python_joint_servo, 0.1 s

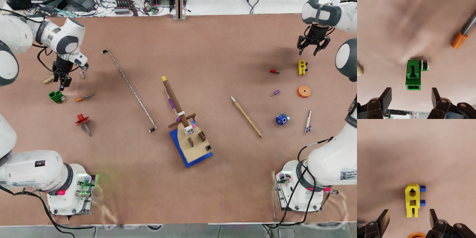R joints -3 39 -11 -88 -1 112 1, 620 -675 95, -28 -9 -96, -17 -98 14, 63. L joints 7 28 -10 -114 35 103 28, 456 634 89, -46 53 -71, -78 -63 4, 62. Camera -85 18 1042, 34 0 -94, -1 -100 -1
right.servo_j([-0.044, 0.682, -0.185, -1.528, -0.017, 1.955, 0.012])
right.gripper.move(0.063)
left.servo_j([0.115, 0.489, -0.177, -1.984, 0.617, 1.805, 0.483])
left.gripper.move(0.062)

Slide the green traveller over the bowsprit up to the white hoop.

left.servo_j([0.122, 0.497, -0.176, -1.983, 0.620, 1.809, 0.488])
left.gripper.move(0.061)
